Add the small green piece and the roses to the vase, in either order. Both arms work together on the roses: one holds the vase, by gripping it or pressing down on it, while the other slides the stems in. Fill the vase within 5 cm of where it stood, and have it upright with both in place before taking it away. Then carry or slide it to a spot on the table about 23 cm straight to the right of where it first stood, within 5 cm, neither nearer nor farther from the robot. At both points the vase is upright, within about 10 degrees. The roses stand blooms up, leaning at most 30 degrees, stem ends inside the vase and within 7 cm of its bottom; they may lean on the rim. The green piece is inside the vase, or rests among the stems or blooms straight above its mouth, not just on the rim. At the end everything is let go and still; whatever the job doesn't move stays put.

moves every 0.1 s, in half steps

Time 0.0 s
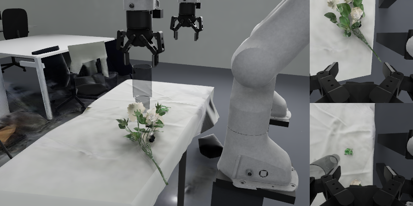C522 R536552569500600498592499462085e646468528 L490555455501600500593499464085e599468411

R492512508494500502500 L506512526500510500477
R485526515487500505500 L512524549499520503477
R481536521483500507500 L515534567499524503481
R480534519485500506500 L513534564499524503490
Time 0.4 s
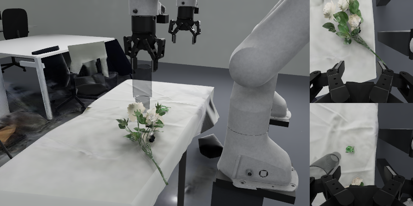C522 R533557572497599490592499462085e642466531 L493560464500600499587500451062e597467411

R482528514487500505500 L513530562499524503500
R488516507493500503500 L507518538499514503500
R486520512491500504500 L508520540501514502500
R482526514485498506500 L509524548501520502500
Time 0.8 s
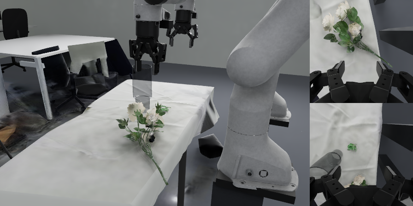C522 R531561574494598483592499462085e638464534 L495564474498600498579501439062e592465412

R479538522482500508500 L516534569499524503500
R485524517491500504500 L509522544498514501500
R482518509491498504500 L504516537500512500500
R480520510487500505500 L508520546501520502500
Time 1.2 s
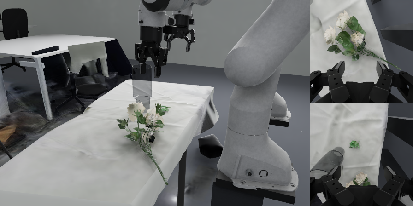C522 R528566577491597476593500462085e632462539 L497568482496600498572501430062e587463414

R479538524482500508500 L517534569499524503500
R483526518489500505500 L509524544498514501500
R484518509489500505500 L504516537498514501500
R480520510487500505500 L506518547499520503500
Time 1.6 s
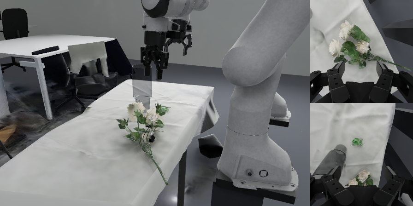C522 R524572580486593465593500462085e623461544 L500574494494600498559501419062e581461419

R479538522483500507500 L517532569499524503500
R483528518491500504500 L508524544498514501500
R482518509491500504500 L502516536499514503500
R482520509485500506500 L506518547499520503500
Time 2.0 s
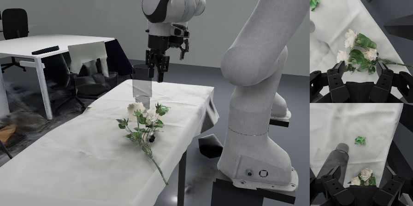C522 R521578583483589457592499462085e614461548 L502579504492600498547502412062e574460425

R478536520482500508500 L517534569499524503500
R483528518491498504500 L508526544498514501500
R482518508491498504500 L502518536499514503500
R481518506485500506500 L508518544499522503500
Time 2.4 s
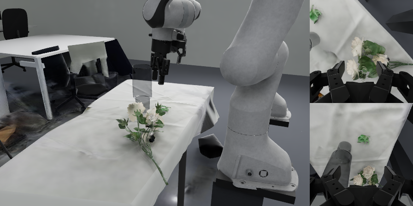C522 R517583586480584449593499463085e603462552 L504584514490600498534501406062e568460432

R480536519482500508500 L517532569499524503500
R485528515491500504500 L508524544500514500500
R480518508491500504500 L503518538499514503500
R479516507488500507500 L508518546499520503500
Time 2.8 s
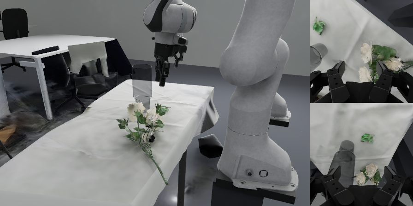C522 R514588588477578442593500463085e593464556 L507589524489599499520501402062e561462438

R478536515483500507500 L517532569499524503500
R486530514489500505500 L508526544500514500500
R481520506489500505500 L503518538499512503500
R477516503488500507500 L509518548500520504500
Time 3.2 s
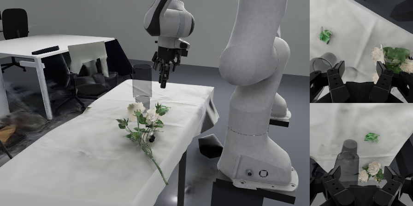C522 R510594590474572435593500463085e583469560 L509593534487599500507501400062e555464446

R473534509483500507500 L518532570499524503500
R482530509489500505500 L508528546498514501500
R480520504489500505500 L502520540499514503500
R476518499487500505500 L507518549500520504500
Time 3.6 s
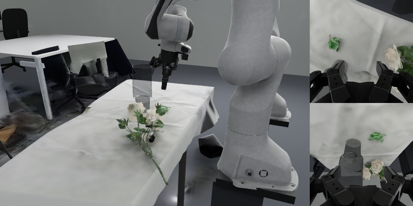C522 R506599590472565429593500462085e575475565 L512598544485599501493500400062e549468453

R473534503483500507500 L517532569501522502500
R481532506489500505500 L508528546500514500500
R482518503491500504500 L502520542501514502500
R481508501492500506500 L508516544500516504500
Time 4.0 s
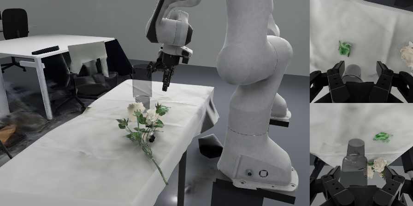C522 R502604591470558424593500463085e568481570 L514603554485599503480500402062e544472461

R481520501489500505500 L514524555501516502500
R486526503491500504500 L509526542500512500500
R488512503494500502500 L497512523500508500500
R488504503496500502500 L499508520501508502500
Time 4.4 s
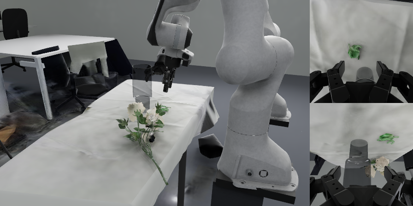C522 R499608591469553421593500463085e564486573 L516607562485599505471500404062e542477466

R491506499494500502500 L507510521501508502500
R492512501494500502500 L505512522
R494510502 L501510517500504500500
R492504501496500502500 L500506515
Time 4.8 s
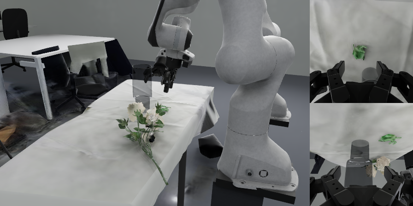C522 R498609591468551420593500463085e563488575 L517609565484599506468500405062e541479469

R493504499 L503506514498504501500
R494508502496500502500 L503506514499506503500
R495508504 L501506513
R496502502 L499506507
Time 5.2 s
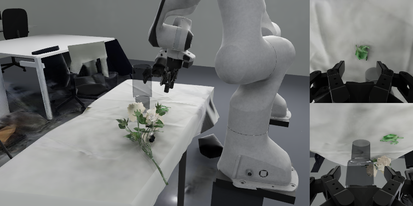C522 R497610591468549419593500463085e562490576 L517610567484598506465499406062e540480470

L497504503
hold
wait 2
L496520502499504498500
L490540502498506496500
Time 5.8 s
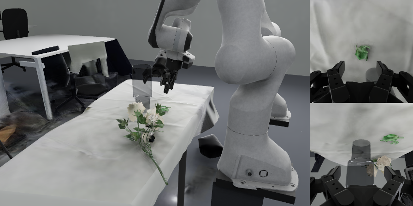C522 R497610591468549419593500463085e562490576 L517613568484599505463499407062e539481472

L486564502500508494500
L482566503500508494500
L488548503498506494500
L492536506
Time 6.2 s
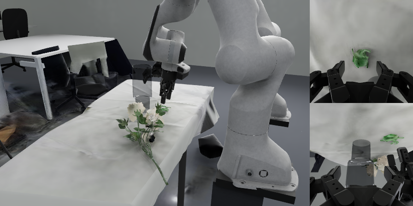C522 R497610591468549419593500463085e562490576 L514625568488599505459500409062e534489477

L495530504
L494534502500502500500
L495530504
L497514503
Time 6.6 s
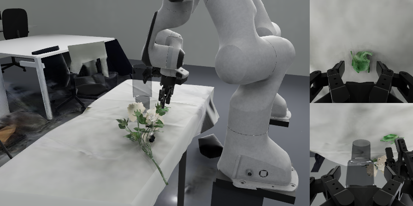C522 R497610591468549419593500463085e562490576 L513631568489599505458500409062e532493479

L498510501
L498512501
L496516502
L497516503
